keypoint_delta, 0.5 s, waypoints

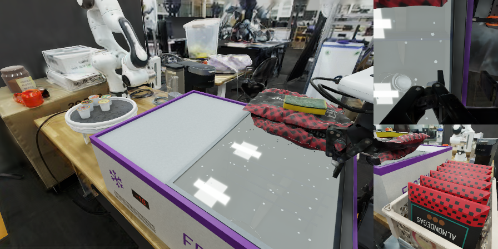R 324 271 253, 1 100 -1, 77 -1 -64, 51. Camera 553, -1 50 87, 100 1 0

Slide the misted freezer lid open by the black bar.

R498524503501500497496502505
